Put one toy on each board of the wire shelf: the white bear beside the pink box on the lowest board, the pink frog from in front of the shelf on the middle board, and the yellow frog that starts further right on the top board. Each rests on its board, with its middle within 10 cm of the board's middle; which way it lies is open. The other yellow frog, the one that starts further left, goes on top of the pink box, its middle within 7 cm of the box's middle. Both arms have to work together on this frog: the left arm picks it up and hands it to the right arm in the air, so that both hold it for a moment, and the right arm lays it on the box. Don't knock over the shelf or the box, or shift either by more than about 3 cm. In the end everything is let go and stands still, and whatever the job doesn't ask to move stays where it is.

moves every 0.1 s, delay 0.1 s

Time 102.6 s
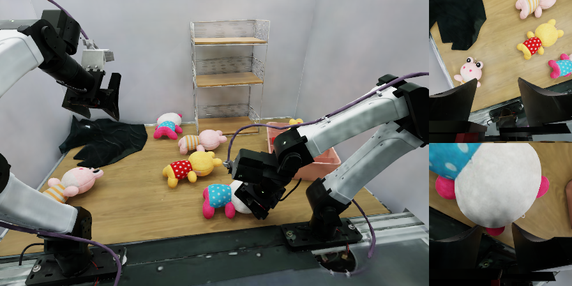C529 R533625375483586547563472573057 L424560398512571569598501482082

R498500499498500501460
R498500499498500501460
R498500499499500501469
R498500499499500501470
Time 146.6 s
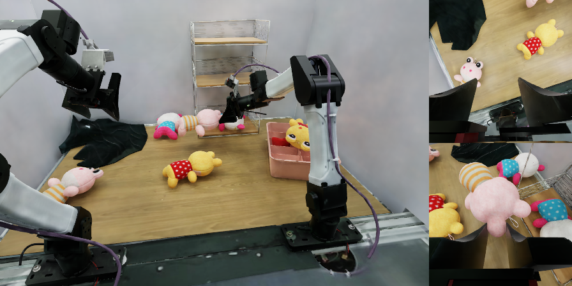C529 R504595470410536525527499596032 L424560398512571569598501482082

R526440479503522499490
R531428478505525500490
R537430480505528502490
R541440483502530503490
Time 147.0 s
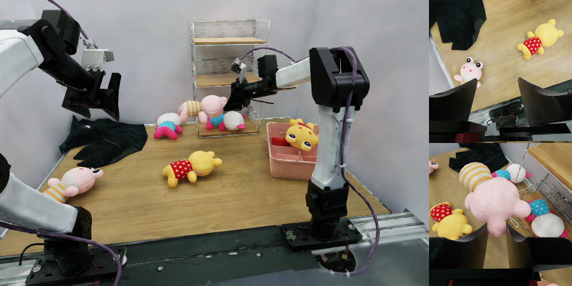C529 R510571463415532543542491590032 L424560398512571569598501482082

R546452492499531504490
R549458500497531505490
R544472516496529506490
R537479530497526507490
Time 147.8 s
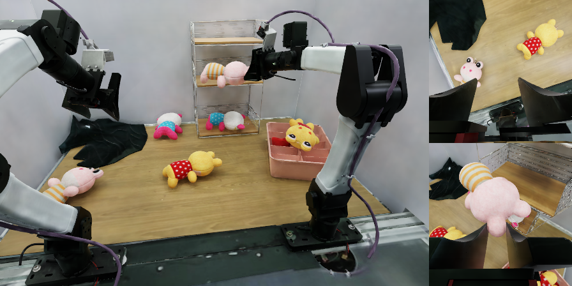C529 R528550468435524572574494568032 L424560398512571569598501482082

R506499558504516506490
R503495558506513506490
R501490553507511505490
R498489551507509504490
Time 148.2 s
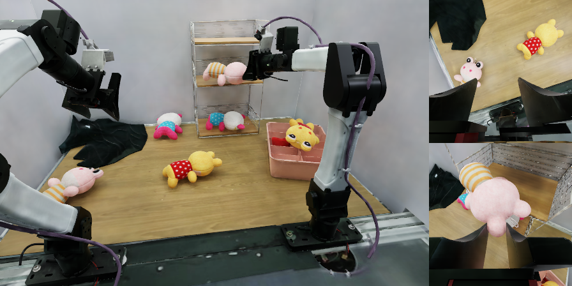C529 R529553483441522578580497561032 L424560398512571569598501482082

R497492547506508503490
R496492544505507502490
R497495532504506502490
R498499526503505502490
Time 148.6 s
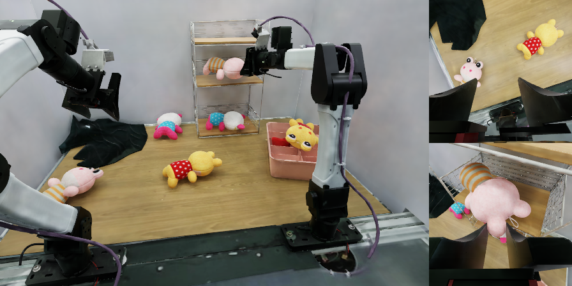C529 R528552495443519580581496558032 L424560398512571569598501482082

R498502522502505502490
R497502522502505502490
R497504522502504502490
R498505518502504502490
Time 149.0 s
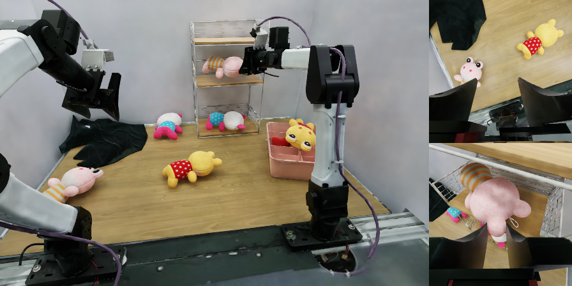C529 R527553499443519580581496558032 L424560398512571569598501482082

R498505515502504502490
R499505513502505502490
R499504513503505502490
R499504514503504502490
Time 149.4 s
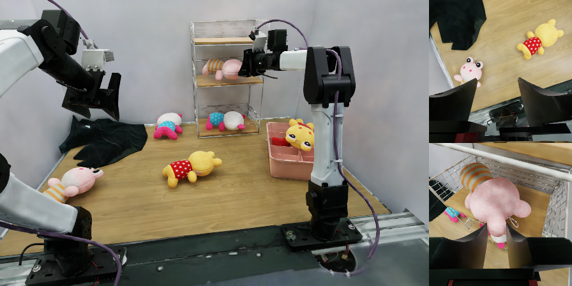C529 R527555500443520580581497558032 L424560398512571569598501482082

R499504513503504502490
R499504512503504501490
R499501511503505501490
R500501510503505501490
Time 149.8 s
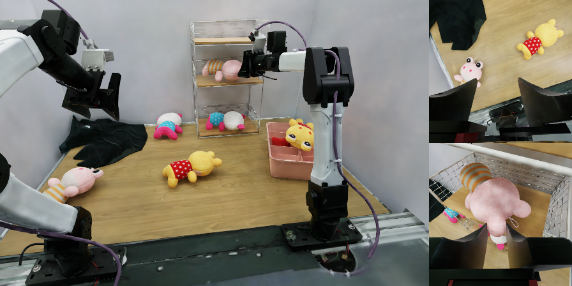C529 R527556501443519580581497558032 L424560398512571569598501482082

R499501510503504501490
R499501510503504501490
R499501510503504501490
R500501510503504501490
R499501510503504501490
R500501508502504501490
R500501507502504501490
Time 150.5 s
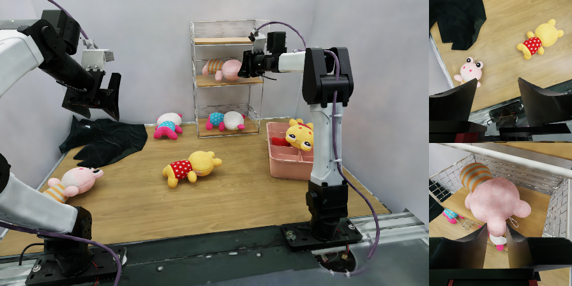C529 R527556502444518581582497558032 L424560398512571569598501482082

R500501507502504501490
R500501506502504501490
R500501506501504501490
R500502506501504501490
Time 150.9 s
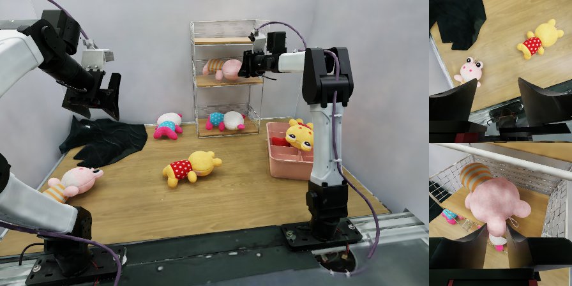C529 R527556502444518581582496557032 L424560398512571569598501482082

R500502506501503501490
R500502506501503501490
R500502505501503501490
R499502505501503501490
R498501505501503501490
R499501505501503501490
R499501505501503501490
R500501505501503501490
R499501505501503501490
R499501505501503501490
R499501505501503501490
R499501505501503501532
R499501505501503501532
R500501505501503501530
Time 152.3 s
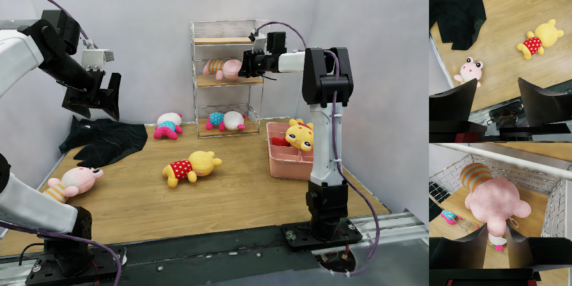C529 R527555503445517582583496556060 L424560398512571569598501482082

R501503504
R500505502
R499505501
R498506500
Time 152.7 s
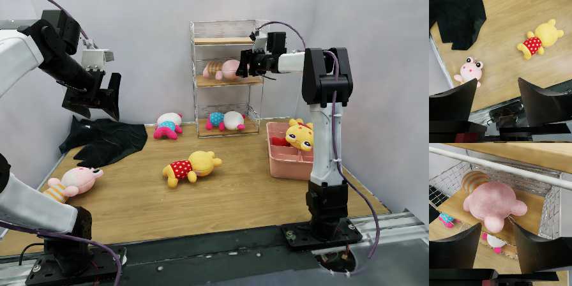C529 R528554504447515583584496554062 L424560398512571569598501482082

R499507494498499499500
R500508489497497497500
R500511479496494495500
R500515469494492493500
R498519456493489491500
R496513446494486490500
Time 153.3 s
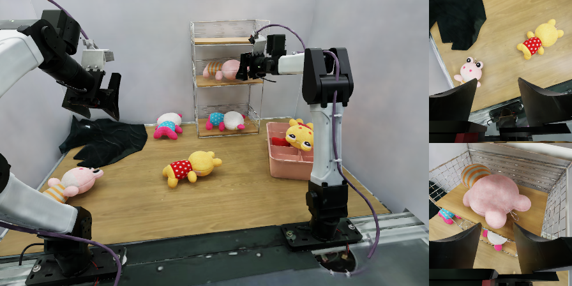C529 R527561500445522580582496557062 L424560398512571569598501482082

R495508441495484489500
R494508440496483489500
R494514441495483489500
R493522441493482490500
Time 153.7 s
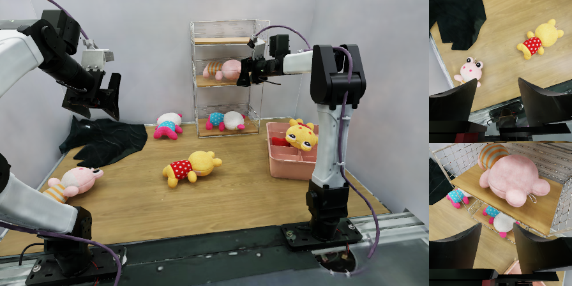C529 R527562487438528573574490567062 L424560398512571569598501482082

R493527441492482490500
R492529440492481491500
R492529438493481491496
R491527438493480492500
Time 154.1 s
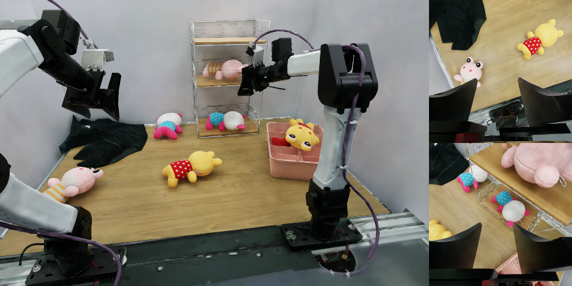C529 R526568476433536564565488575062 L424560398512571569598501482082

R490526438493480493500
R490519451495484495500
R489522450494483496500
R489525448494483496500
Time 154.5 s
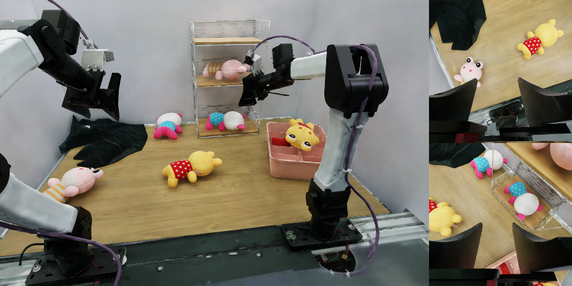C529 R525574464427543553553487584059 L424560398512571569598501482082

R488529442493481496500
R486531438492480496500
R485530439493479497500
R486531439493479498500
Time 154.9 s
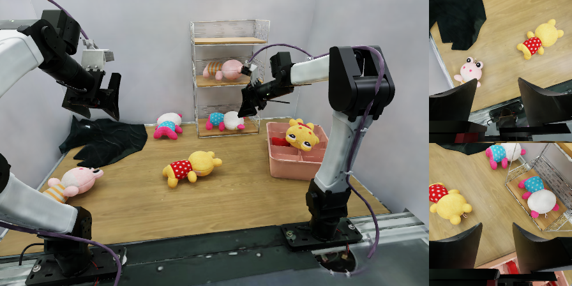C529 R522582452423549541541488591059 L424560398512571569598501482082

R490524451494484499500
R489524453494484500500
R487525453494483500500
R484531447493481501500
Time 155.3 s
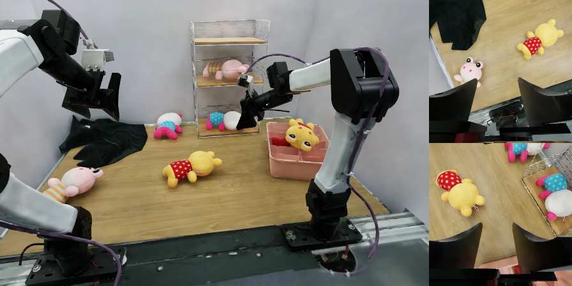C529 R519590443420552530529490595059 L424560398512571569598501482082

R487524455493485501500
R487524459494486502500
R488521466495487502500
R487524466495486503500
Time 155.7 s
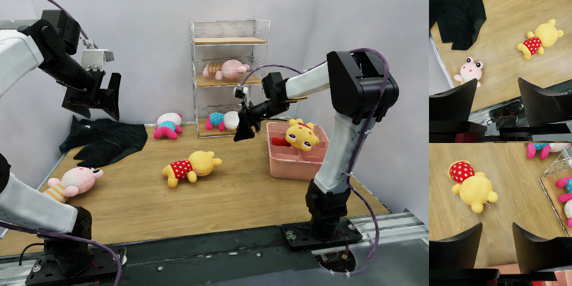C529 R516597435418553520519492598059 L424560398512571569598501482082

R487523469494487503500
R488523472494488503500
R491521475494490502500
R492519476494491502500
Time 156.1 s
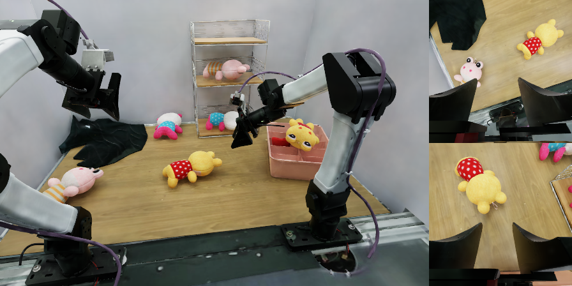C529 R513602432416553514512493599059 L424560398512571569598501482082

R493517478494492502500
R493517479493492502500
R493518478493492502500
R493518478493492502500
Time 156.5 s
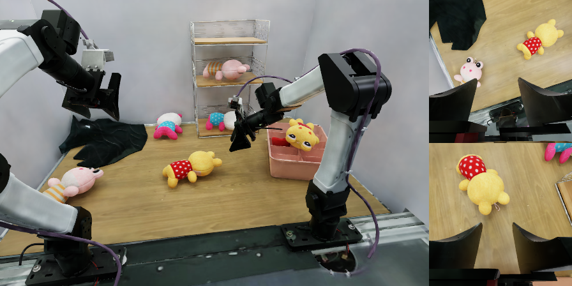C529 R511604431416553511509493599059 L424560398512571569598501482082

R494516478493492503500
R495513479493493503500
R497511479493494502500
R497509479493495502500
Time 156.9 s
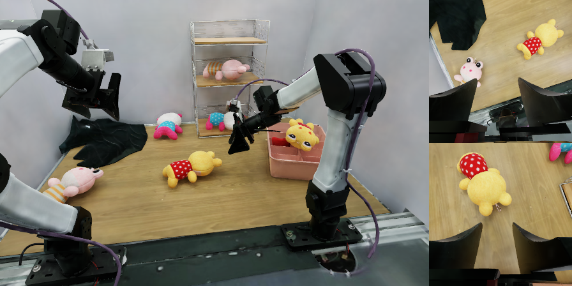C529 R510606431416553509507493600059 L424560398512571569598501482082

R498509479493495502500
R498509479493495502500
R498509478493495502500
R498509478493495502500
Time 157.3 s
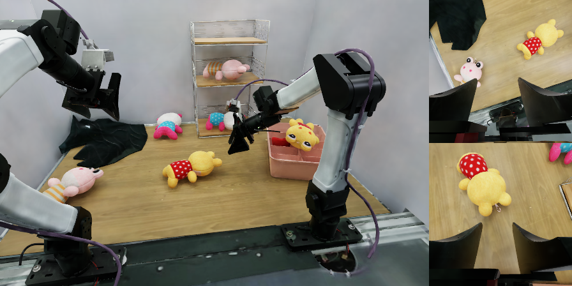C529 R510606432415553509507493600059 L424560398512571569598501482082

R498509478493495502500
R498509478493495502500
R498509478493495502500
R499507481493496501500
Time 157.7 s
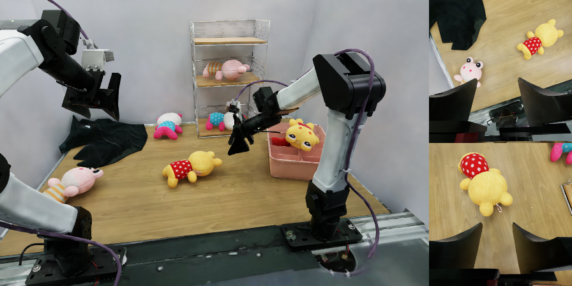C529 R510607430415552508505494600059 L424560398512571569598501482082

R499504485495496501500
R499504486495497501500
R499504486495497501500
R499504486495497501500
R500504486495497501500
R500504486495497501500
R499504486495497501500
R500504486495497501500
R500504486495497501500
R500504486495497501500
R500504486495497501500
R500504486495497501500
R500505487495497500500
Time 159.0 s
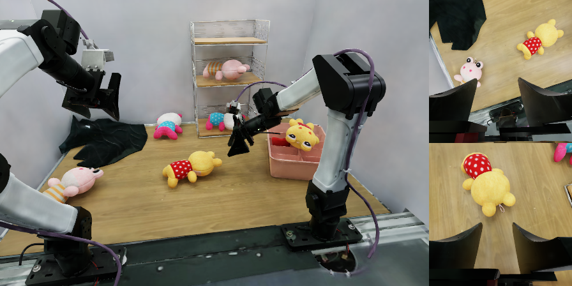C529 R510607429414551506504495600059 L424560398512571569598501482082

R500504489495498500500
R500503492497499500500
R500502495
R500502496
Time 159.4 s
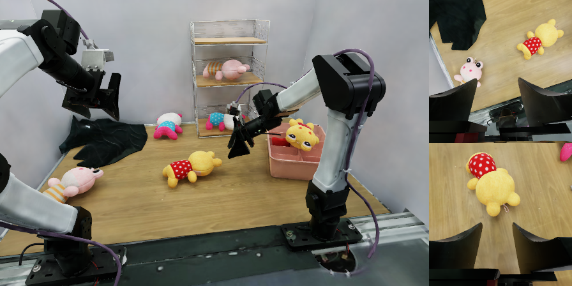C529 R510608427414552503503498600059 L424560398512571569598501482082

R500500498
R500500498
R500500498
R496504497
R492509496
R484516496
R479520498
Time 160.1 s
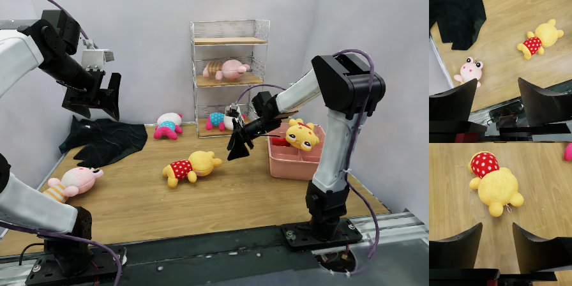C529 R508610424414551501501499600059 L424560398512571569598501482082

R479521502
R482518507500504499500
R486513511501505499500
R489510513502505499500
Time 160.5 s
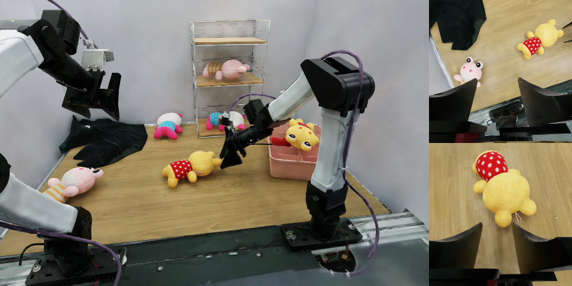C529 R501616422414551498498502600059 L424560398512571569598501482082

R491508511502505498500
R492508510502505498500
R495507509502505498500
R495508508502505498500
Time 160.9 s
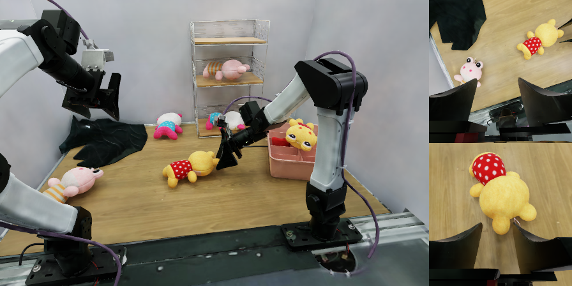C529 R498617423414550499499501600059 L424560398512571569598501482082

R496509508501504498500
R494509508501504498500
R496507508501504498500
R497504509502504498500
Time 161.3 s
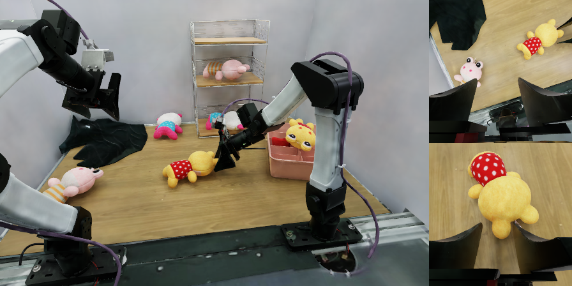C529 R497619422414551498499502600059 L424560398512571569598501482082

R499502509502504499500
R500501509502504499500
R500502509502504498500
R500502508502504498500
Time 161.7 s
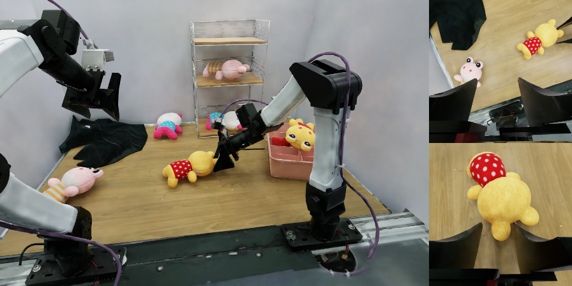C529 R497619423414550499499501600059 L424560398512571569598501482082

R501502508502504498500
R501502508502504498500
R501502508501504498500
R501502508501504498500
R500502508502504498500
R500502507502504498500
R500502508502504498500
R501502507501504499500
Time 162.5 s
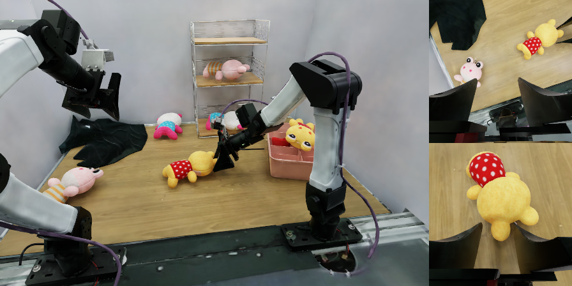C529 R496619423414551499500501600059 L424560398512571569598501482082

R501502507501504499500
R501502507501503499500
R501502507501503498500
R501502507501503498500
